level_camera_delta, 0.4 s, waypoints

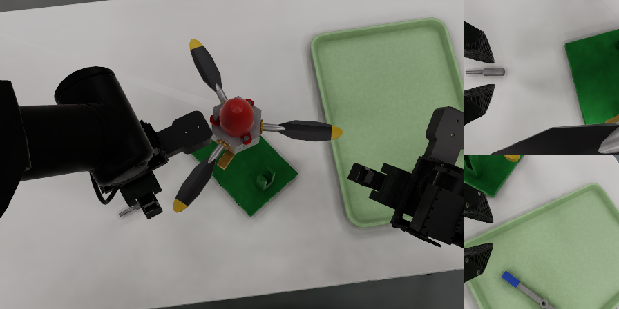R 223 977 251, -14 91 38, 91 27 -32, 29. L -146 1031 234, 0 100 -1, 47 -1 -88, 30. Camera 1082, 0 96 29, 100 0 0

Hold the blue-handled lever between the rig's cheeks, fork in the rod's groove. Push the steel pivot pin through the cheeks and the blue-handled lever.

R528528501495543477500 L499500501500500500499
